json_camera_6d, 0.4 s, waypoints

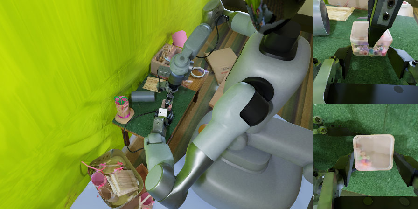R 58 -5 1310, -16 60 78, 22 -75 63, 58. L 53 24 1317, 21 -52 83, 98 17 -14, 52. Camera 1042, 0 -64 -77
{"right": {"position": [0.058, -0.005, 1.310], "rotation": [-0.962, -0.273, 0.010, 0.219, -0.749, 0.625], "gripper": 0.058}, "left": {"position": [0.053, 0.024, 1.317], "rotation": [0.068, -0.840, -0.539, 0.975, 0.170, -0.142], "gripper": 0.052}}

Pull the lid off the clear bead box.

{"right": {"position": [0.058, -0.013, 1.302], "rotation": [-0.962, -0.273, 0.008, 0.218, -0.750, 0.624], "gripper": 0.042}, "left": {"position": [0.053, 0.023, 1.316], "rotation": [0.069, -0.839, -0.540, 0.975, 0.171, -0.142], "gripper": 0.035}}
